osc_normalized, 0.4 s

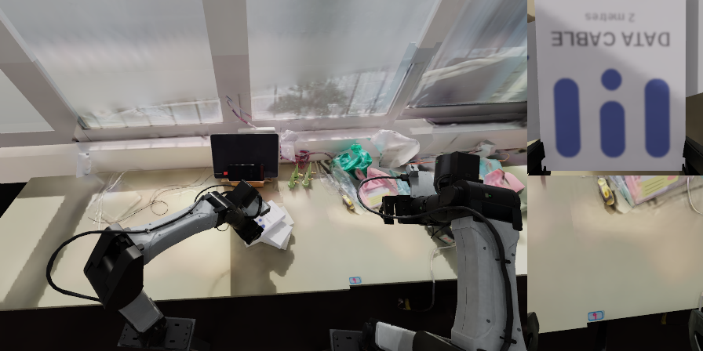R 272 -355 316, 46 -1 -89, 1 -100 2, 98. L 306 57 121, 26 -27 -93, -73 -69 0, 81. Camera -63 -13 836, 65 4 -76, 6 -100 0

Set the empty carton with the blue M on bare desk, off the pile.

[0.000, 0.000, 0.000, 0.000, 0.000, 0.000, -1.00, -0.025, 0.019, 0.013, 0.019, 0.029, 0.000, -0.63]
